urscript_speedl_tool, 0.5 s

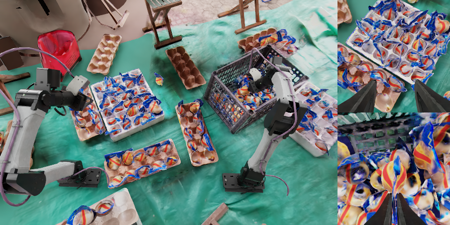R 482 832 599, -13 94 31, 92 0 39, 6. L -344 674 425, 31 80 51, 85 0 -52, 46. Camera 966, 2 88 47, 100 -2 0

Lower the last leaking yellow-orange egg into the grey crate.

speedl(in_tool([-0.002, 0.001, 0.001, 0.00, 0.01, 0.01]), a=5) # right
rq_move(254) # right
speedl(in_tool([0.000, 0.000, 0.000, 0.00, 0.00, 0.00]), a=5) # left
rq_move(121) # left
